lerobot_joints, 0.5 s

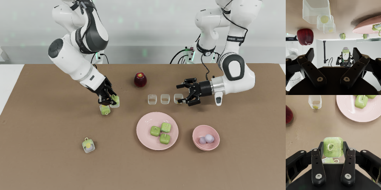R joints -8 3 23 -123 34 128 -96, 521 -167 142, -2 48 -88, 100 3 -1, 45. L joints 3 8 -13 -136 -78 111 -38, 461 139 95, -5 -93 -38, 100 -6 3, 88. Camera 1042 -65 880, -59 3 -81, 3 100 2
{"right_j1.pos": -7.7, "right_j2.pos": 2.6, "right_j3.pos": 22.6, "right_j4.pos": -123.3, "right_j5.pos": 33.7, "right_j6.pos": 127.9, "right_j7.pos": -96.3, "right_grip.pos": 52, "left_j1.pos": 3.2, "left_j2.pos": 8.5, "left_j3.pos": -13.4, "left_j4.pos": -135.6, "left_j5.pos": -77.7, "left_j6.pos": 111.1, "left_j7.pos": -37.5, "left_grip.pos": 100}

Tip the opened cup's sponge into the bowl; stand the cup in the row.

{"right_j1.pos": -2.9, "right_j2.pos": -1.3, "right_j3.pos": 26.8, "right_j4.pos": -127.8, "right_j5.pos": 34.7, "right_j6.pos": 136.8, "right_j7.pos": -82.0, "right_grip.pos": 23, "left_j1.pos": 0.9, "left_j2.pos": 13.0, "left_j3.pos": -14.8, "left_j4.pos": -127.5, "left_j5.pos": -72.4, "left_j6.pos": 110.4, "left_j7.pos": -43.4, "left_grip.pos": 100}
